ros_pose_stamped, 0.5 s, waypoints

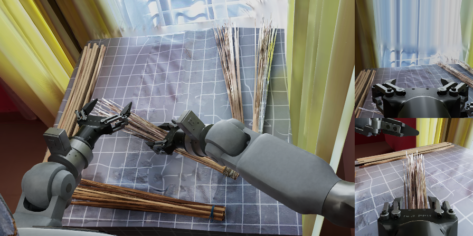R 507 132 31, 39 77 -50, 90 -45 1, 57. L 536 209 159, 95 -16 -26, -16 -99 3, 102. Camera -11 -189 858, 55 25 -79, 13 -97 -21
right_pose: {position: {x: 0.5074, y: 0.1316, z: 0.0307}, orientation: {x: -0.735, y: -0.457, z: -0.427, w: 0.261}}
right_gripper: {position: 0.0567}
left_pose: {position: {x: 0.5362, y: 0.2092, z: 0.1587}, orientation: {x: 0.791, y: -0.055, z: 0.607, w: 0.059}}
left_gripper: {position: 0.1018}

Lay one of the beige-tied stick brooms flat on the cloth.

right_pose: {position: {x: 0.5053, y: 0.1339, z: 0.0199}, orientation: {x: -0.734, y: -0.457, z: -0.427, w: 0.264}}
right_gripper: {position: 0.0152}
